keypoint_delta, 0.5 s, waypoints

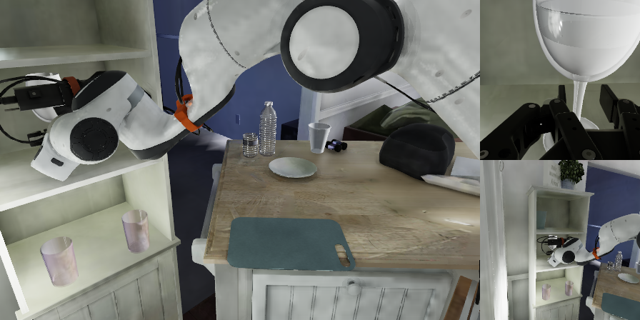R -433 247 729, -61 22 76, 78 -1 63, 40. Camera 496, 0 40 92, 100 0 0

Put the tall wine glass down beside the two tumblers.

R493505502529500522466501472
